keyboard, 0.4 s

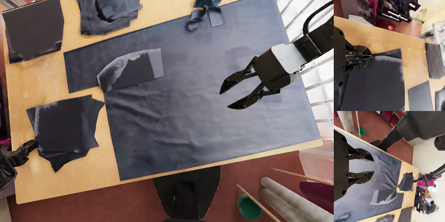R 120 471 90, -53 79 -29, -48 0 88, 36. L -762 782 -61, -19 86 47, 97 10 20, 9. Camera 815, -11 99 11, 99 11 0

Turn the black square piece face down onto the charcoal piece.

L> d2 r33 s9 z27
